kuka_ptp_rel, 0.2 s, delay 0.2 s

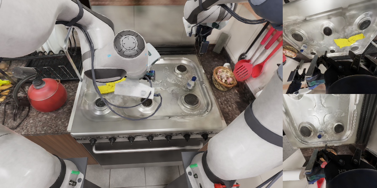R joints 15 11 -20 -121 -3 132 91, 564 -361 188, -1 -9 -100, 100 -7 0, 88. L joints -28 -14 -15 -156 44 162 -73, 356 -23 207, 48 -9 -87, 18 98 0, 88. Camera -107 2 719, 59 -5 -80, -6 -100 3

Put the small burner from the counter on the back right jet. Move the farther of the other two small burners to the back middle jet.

R: PTP_REL {A1 0.00, A2 0.12, A3 0.03, A4 0.10, A5 -0.01, A6 0.10, A7 0.06}
R: GRIP(87.9)
L: PTP_REL {A1 0.02, A2 0.05, A3 -0.01, A4 0.03, A5 0.07, A6 0.02, A7 -0.06}
L: GRIP(87.9)
